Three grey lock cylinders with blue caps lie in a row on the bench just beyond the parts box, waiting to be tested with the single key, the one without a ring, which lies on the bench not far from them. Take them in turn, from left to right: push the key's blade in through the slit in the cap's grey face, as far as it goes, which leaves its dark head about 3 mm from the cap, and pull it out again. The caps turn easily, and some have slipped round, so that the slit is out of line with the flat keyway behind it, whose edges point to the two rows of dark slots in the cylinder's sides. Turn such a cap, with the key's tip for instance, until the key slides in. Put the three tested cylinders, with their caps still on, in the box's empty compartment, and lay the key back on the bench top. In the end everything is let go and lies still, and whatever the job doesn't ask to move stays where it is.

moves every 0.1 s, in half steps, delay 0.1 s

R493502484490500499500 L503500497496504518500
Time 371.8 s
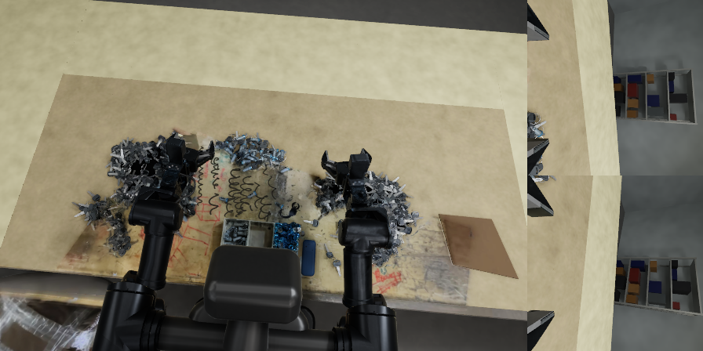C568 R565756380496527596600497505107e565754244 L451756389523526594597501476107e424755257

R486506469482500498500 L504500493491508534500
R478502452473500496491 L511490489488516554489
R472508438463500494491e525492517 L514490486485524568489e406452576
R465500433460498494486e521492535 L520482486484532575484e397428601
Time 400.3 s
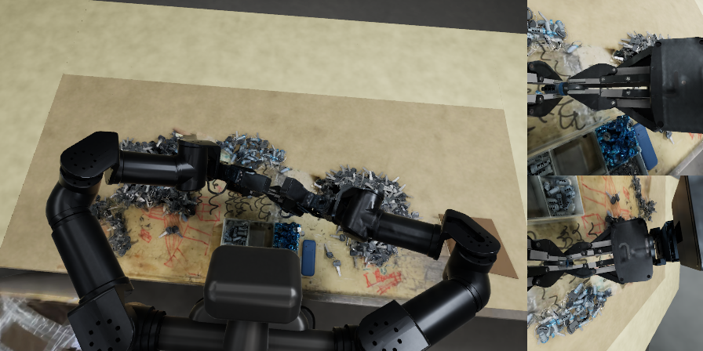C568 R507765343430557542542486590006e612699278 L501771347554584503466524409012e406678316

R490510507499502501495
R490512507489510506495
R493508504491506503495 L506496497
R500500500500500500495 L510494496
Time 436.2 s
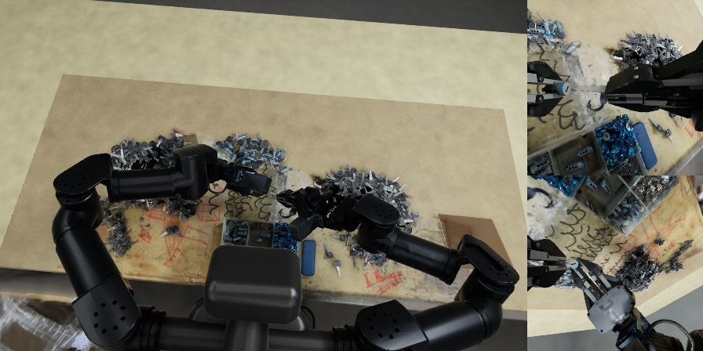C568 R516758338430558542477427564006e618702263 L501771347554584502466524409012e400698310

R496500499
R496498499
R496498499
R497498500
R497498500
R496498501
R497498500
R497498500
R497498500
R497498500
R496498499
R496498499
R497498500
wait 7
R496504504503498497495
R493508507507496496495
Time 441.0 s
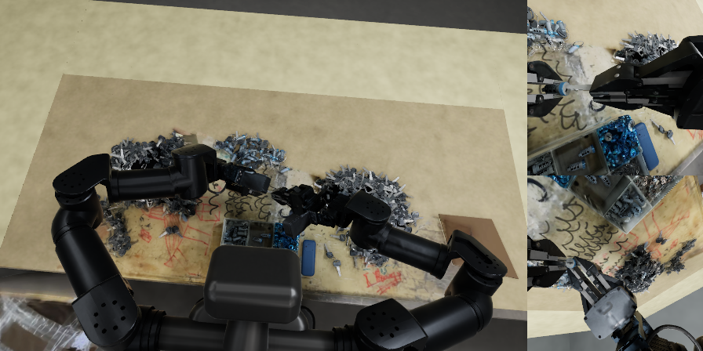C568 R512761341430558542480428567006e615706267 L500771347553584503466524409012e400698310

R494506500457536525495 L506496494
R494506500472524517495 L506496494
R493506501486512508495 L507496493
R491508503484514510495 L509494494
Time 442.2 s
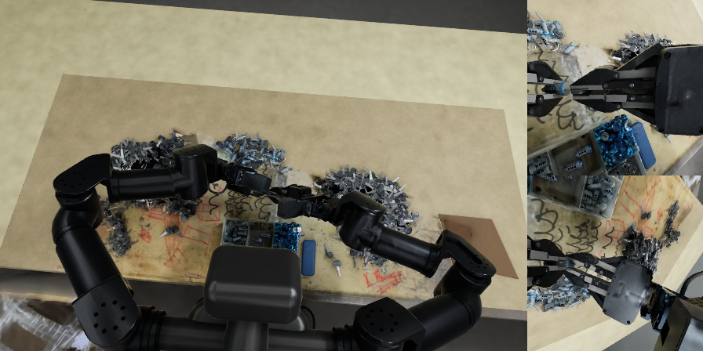C568 R509764343430559541504446584006e612711268 L502771347555584502466525409012e400698310

R491508506494504503495 L496502501
R490510507491508506495
R490510507493506504495
R489510506501500499495
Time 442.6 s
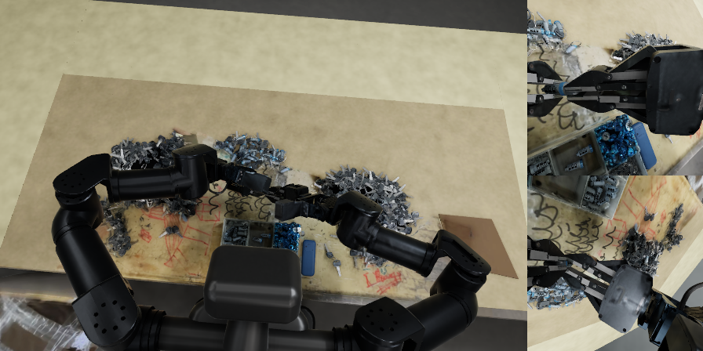C568 R507765344430558541504445584006e611713269 L501771347554584502466524409012e400698310

R489510506510492493495
R491508503507494496495 L506498494
R493510504499500501495 L507496493
R490512504494504503495 L510494493
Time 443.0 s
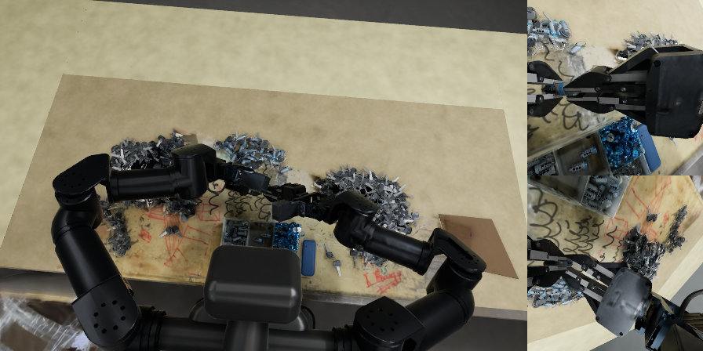C568 R506766345430558542501442582006e610714271 L500772348553585503467524409012e400698310

R493508504496504501495 L511492492
R496506501 L514490489
R500500500 L516490487
L518490487
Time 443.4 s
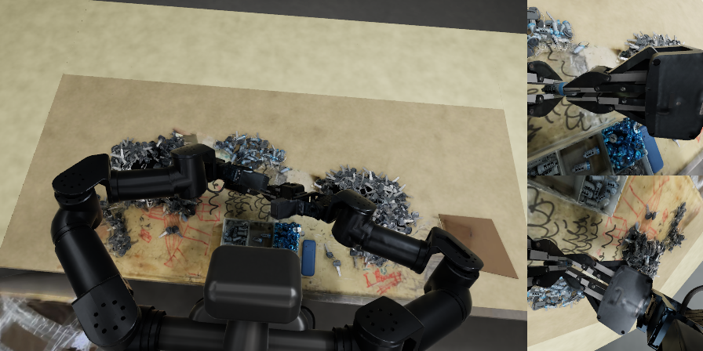C568 R505767345430558542502444583006e609715271 L499773349552585504468524408012e399698310

L518490487
L517488489
R516490490 L517488489
R533478479 L517490486
R535474479 L511492492
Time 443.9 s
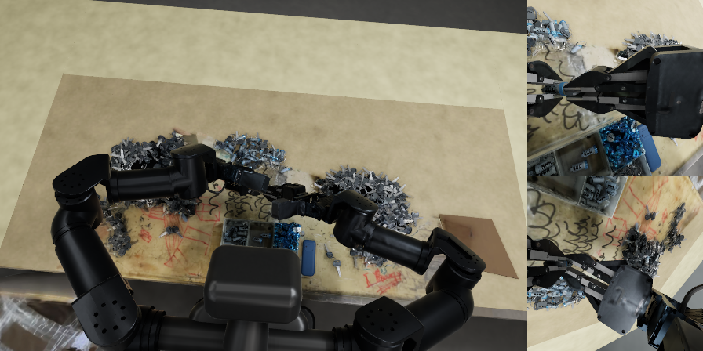C568 R506766344430559541503444583006e610714270 L500771347554584503466524409012e400698310

R530476485
R530476485 L494504506
R531474483 L493504504
R535472479493506504495 L489512497497494508490
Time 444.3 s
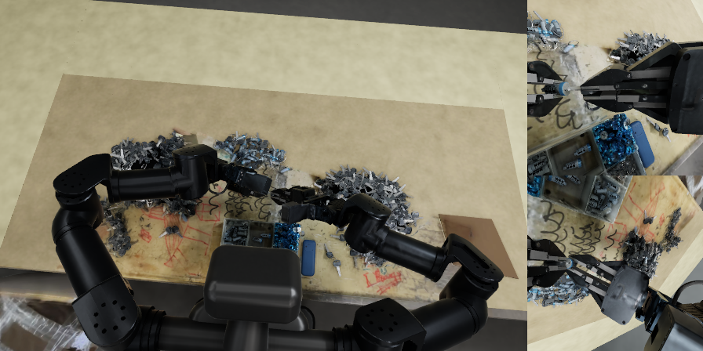C568 R512761340430558541503444583006e615709265 L502770346555584502465524409012e400698310

R540472478486512508495 L483520489496492516490
R541492488470526518495 L489520463494488525490
R537514497453538527495 L495518446493482532490
R525542514445546529495 L503514432493482535490
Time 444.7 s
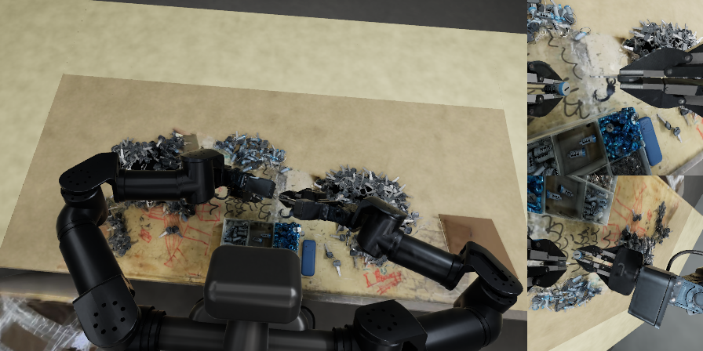C568 R518757337429558540520461590006e619705260 L499775341542591501470515406012e405698312

R514558526442548529495 L503512432493482538490
R504566527442546532495 L505514428493480538490
R503566528442546532495e469558511 L506514427494480537490
R504570530440548531495e465560510 L508526434494482531490e603496519
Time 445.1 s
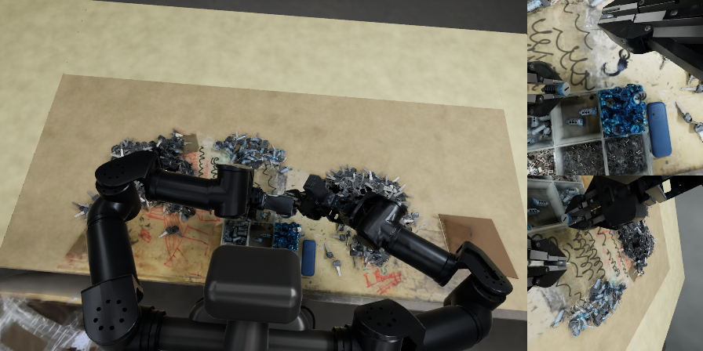C568 R521768342429558540554508584006e616710261 L499778326515599501482504402012e421702318

R500568528440548534495 L503532452498484527490
R503570525443544531495 L493542479503488520490
R503572525446542528495 L493548487501496510490e527492504
R501574516465528518495 L490548493e511482506
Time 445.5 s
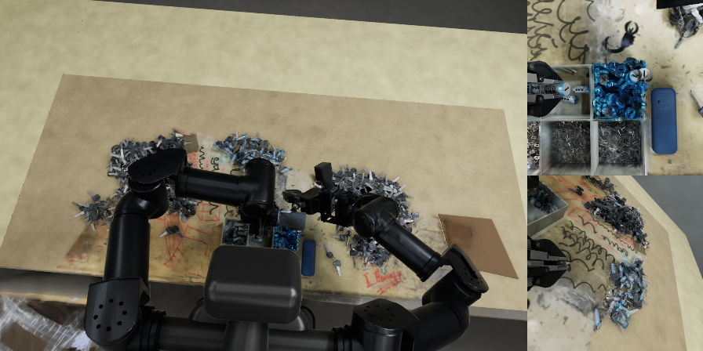C568 R521781347429559539570552550006e609721264 L501784316502600500490500401012e436703319

R501574507482514510495 L489540508
R500558500491506503495 L490534513
R499544496 L493530507e510484504
R496522496 L493522504e511476506
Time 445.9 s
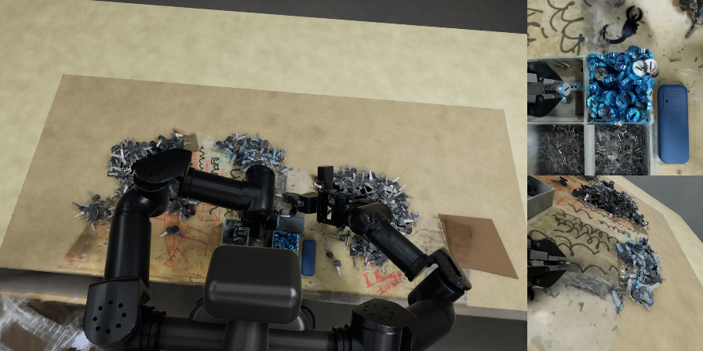C568 R522793350429559539570561536006e604727265 L500792316501600499490499400012e437701320

R499510496 L491512511
R500502497 L493506510
L494504506
L494502506
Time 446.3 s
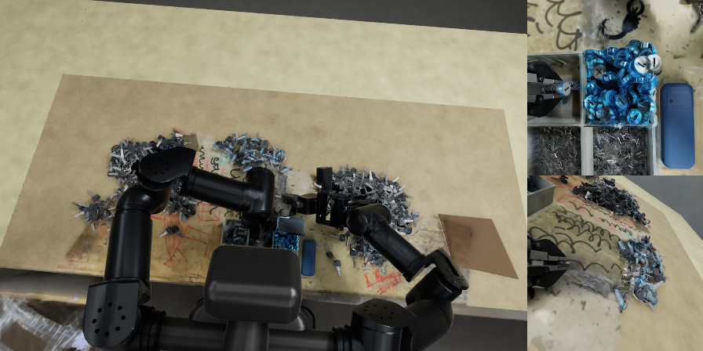C568 R522795349429559539570562535006e603727265 L500794316501600499490499401012e439699320

L494502506
L496502507
L496502507
L496500504
L497500503
L497500503
L497500503
L497500503
L497500503
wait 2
R500502500500500500517 L499500501501500501514
R500502500500500500517 L499500501500500500508
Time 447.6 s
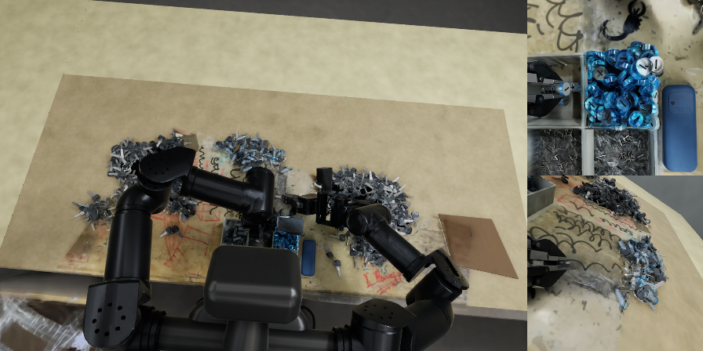C568 R522795349429559538570562535007e603727265 L499794317500600500490500400012e439699320

R500500500500500500513 L500500500500500500506
hold
hold
hold
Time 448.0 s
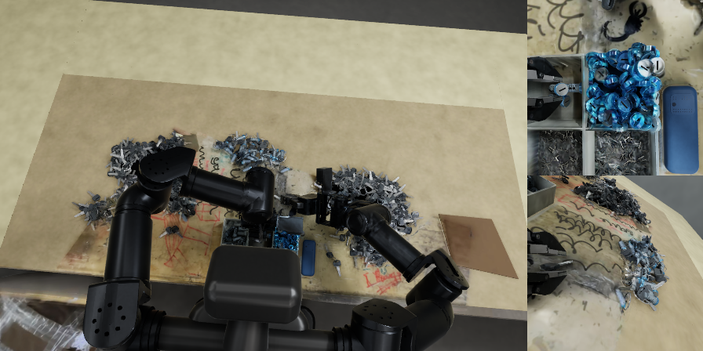C568 R522795349429559538570562535021e603727265 L499794317500600500490500400019e439699320

hold
R516484493 L499474499
R530466485 L499448499
R541436482500502500511 L482420507
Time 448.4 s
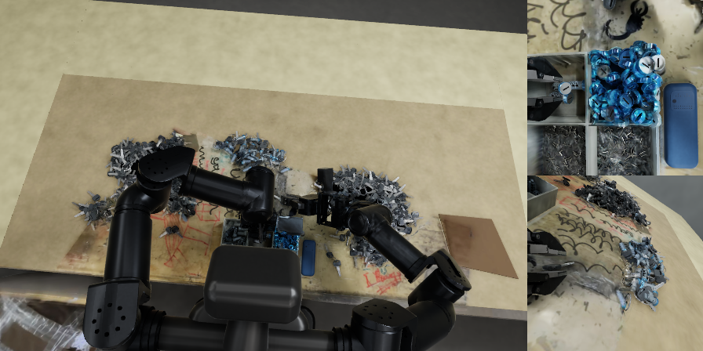C568 R523793348429559538570562535021e605726264 L499791316499600499490499400019e438697321

R541412482500500500511 L460404511e455406511
R535408488501500499513 L440418517501500499508e441398505
R530412493503500497507 L426438522506502500508
R518430496503500500507 L433462512503500500508
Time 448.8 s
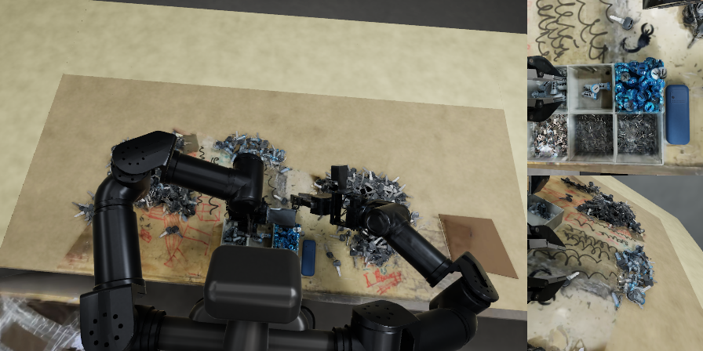C568 R530777344429559538570562535034e613717259 L490775317500600499490499400023e430683322

R516446499 L452474508
R508474500 L477486506e483462494
R504490501 L493494504e501468499
R500496503 L497498503
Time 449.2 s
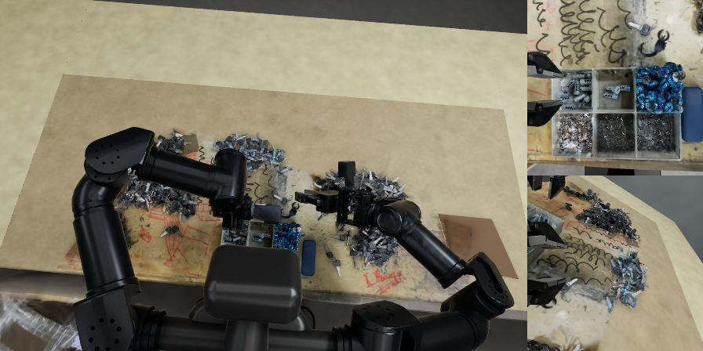C568 R532769343429559538570562535039e616712258 L482771318501600500491500400029e421677321

R500498503
hold
hold
hold
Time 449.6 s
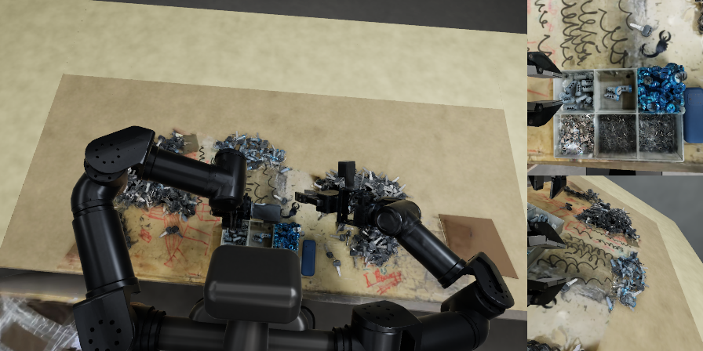C568 R532769343429559538570562535039e616712258 L482771319500600500490500400029e421675321

hold
hold
hold
hold
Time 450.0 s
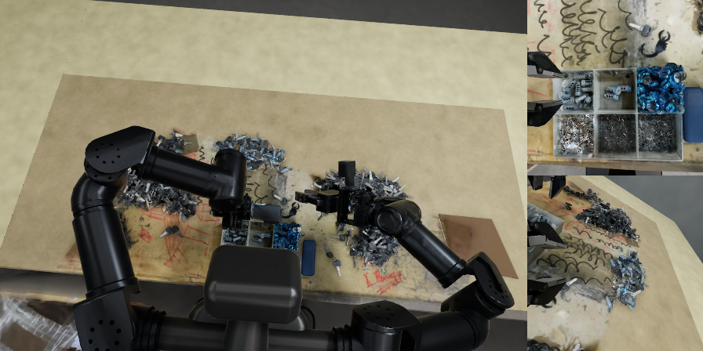C568 R532769343429559538570562535039e616712258 L482771318500600500490500400029e421675321

hold
hold
hold
hold
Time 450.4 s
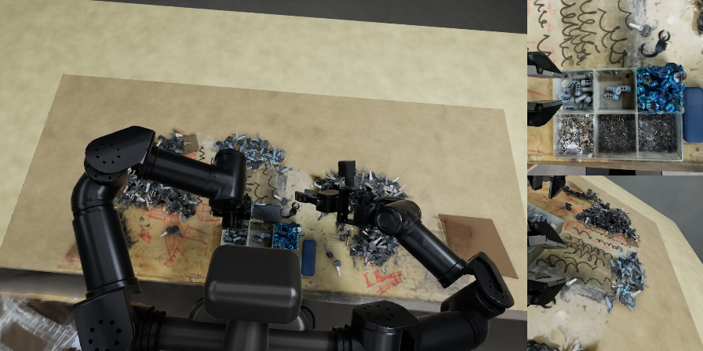C568 R532769343429559539570562535039e616712258 L482771318500600500490500400029e421675321

hold
hold
hold
hold
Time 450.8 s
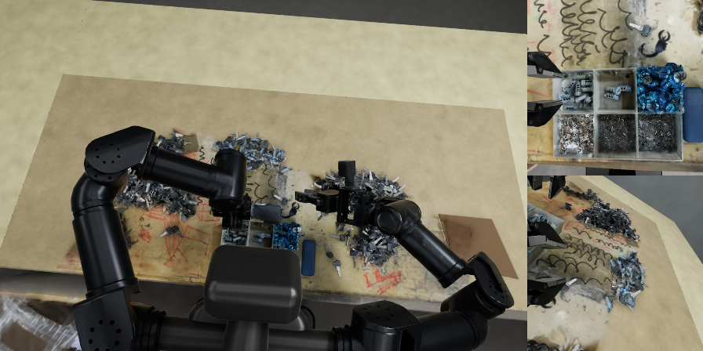C568 R532769343429559539570562535039e616712258 L482771318500600500490500400029e421675321

done
